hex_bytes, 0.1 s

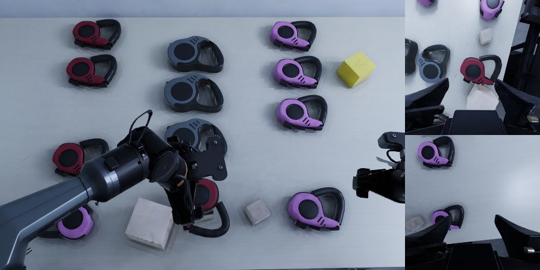R 377 721 207, 1 97 25, 100 1 -9, 98. L -10 708 197, 26 97 5, 19 0 -98, 99. Camera 851, 2 92 40, 100 -2 0

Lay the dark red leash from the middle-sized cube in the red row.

80080080080080080000081180986F8037FB7F6001
